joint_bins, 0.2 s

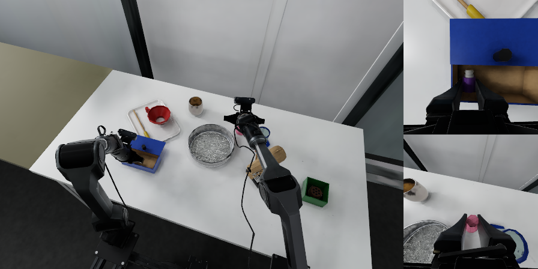R joints 33 141 -127 -21 40 31, 573 -1 120, 69 12 -71, 19 -98 2, 20. L joints 28 98 -38 -16 19 41, 273 418 24, 27 8 -96, 3 -100 -7, 26. Camera -109 -50 928, 55 19 -82, 33 -95 -1

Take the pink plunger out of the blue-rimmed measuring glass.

128 129 132 126 123 131 18 128 128 128 128 128 128 36
